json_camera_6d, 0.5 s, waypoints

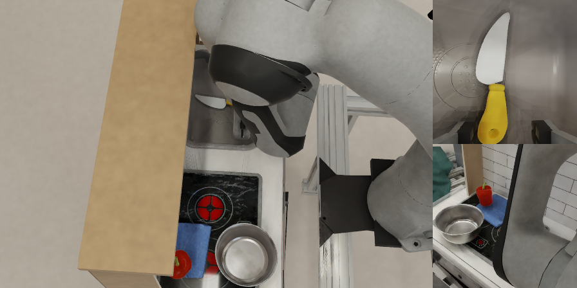R 60 -106 1218, 2 10 99, 5 -99 10, 47. Camera 1033, 0 -42 -91
{"arm": {"position": [0.060, -0.106, 1.218], "rotation": [-0.999, -0.044, 0.028, 0.047, -0.994, 0.102], "gripper": 0.047}}

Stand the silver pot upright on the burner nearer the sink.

{"arm": {"position": [0.055, -0.109, 1.215], "rotation": [-0.998, -0.063, 0.028, 0.066, -0.991, 0.119], "gripper": 0.046}}
